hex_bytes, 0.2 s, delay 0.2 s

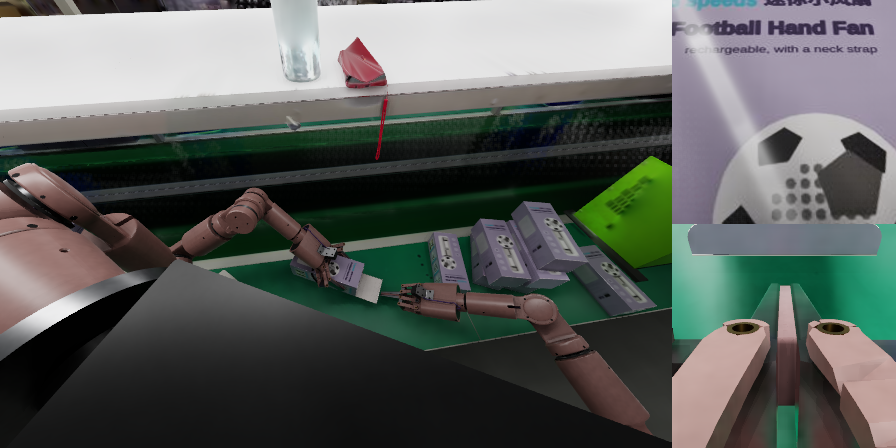R 144 636 222, -76 58 29, 35 0 93, 0. L 28 596 265, 65 72 -24, -35 0 -94, 78. Base. Head 20 53. Camera 681, 0 79 61, 100 1 0

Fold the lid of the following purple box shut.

9017EF7A880E7FF800FFF80080080080080080015A800800800800800
